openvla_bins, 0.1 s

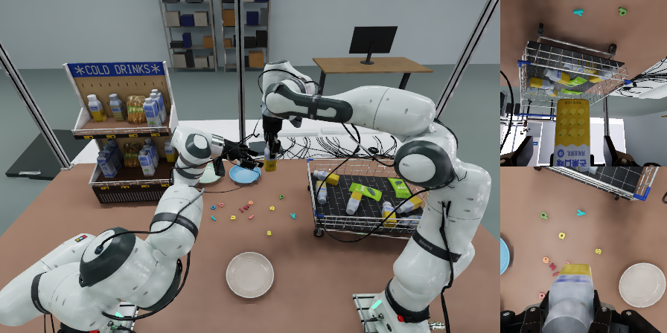R 83 -55 993, 0 79 61, 24 59 -77, 46. L 38 -28 995, 86 24 46, -25 -58 77, 78. Camera 996, 0 -79 -61

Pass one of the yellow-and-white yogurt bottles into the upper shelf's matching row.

128 128 128 128 128 128 18 138 131 133 128 127 128 222
